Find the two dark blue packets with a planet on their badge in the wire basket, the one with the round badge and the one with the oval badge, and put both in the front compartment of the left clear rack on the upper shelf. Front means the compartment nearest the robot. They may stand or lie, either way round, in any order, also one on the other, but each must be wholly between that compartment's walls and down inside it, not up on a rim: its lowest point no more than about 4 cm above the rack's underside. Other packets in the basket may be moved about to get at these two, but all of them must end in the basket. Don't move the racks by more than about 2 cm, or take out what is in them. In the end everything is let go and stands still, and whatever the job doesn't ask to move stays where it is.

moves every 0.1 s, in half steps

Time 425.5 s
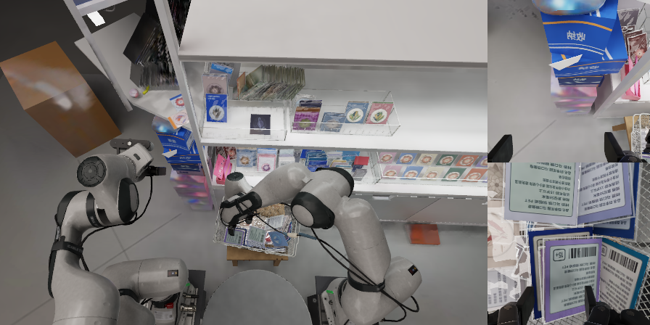C561 R489830341495593463484463409054e561680325 L419713364501588548600502495089e434664213

R493518511500494502500
R493514511500494502500
R493508511500494502500
R493504509500494502500
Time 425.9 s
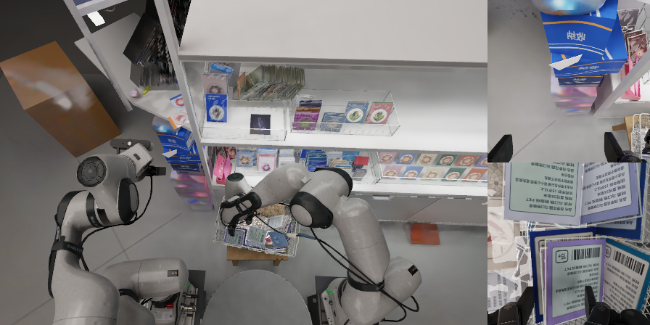C561 R489832342495593463483463409054e561681326 L419713364501588548600502495089e434664213

R493502509500494502500
R493502509500494502500
R493502509500494502500
R495502508500494502500
R495502508500494502500
R496502506
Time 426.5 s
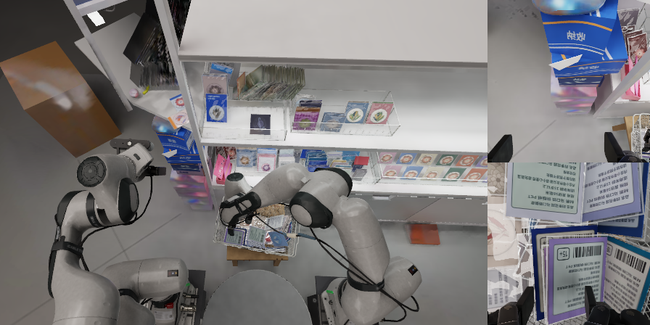C561 R489832342495593463484463409054e561681326 L419713364501588548600502495089e434664213

R496502506
R498502506
R498502506
R498502504
R498502504
R498500504
R498500504
